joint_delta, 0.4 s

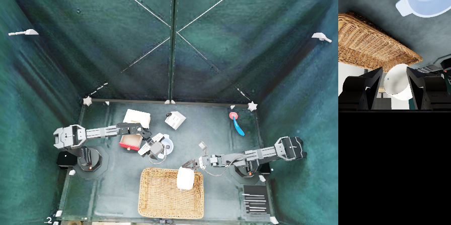R joints 5 -24 57 8 -12 74, -44 -89 169, -9 93 -35, -20 33 92, 42. L joints 17 -4 17 -41 60 78, 2 49 180, -45 -50 -74, 71 -70 4, 39. Camera -281 14 1317, 43 -1 -90, 4 -100 2

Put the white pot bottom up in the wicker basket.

R513532396538744544458 L539576445558609653501
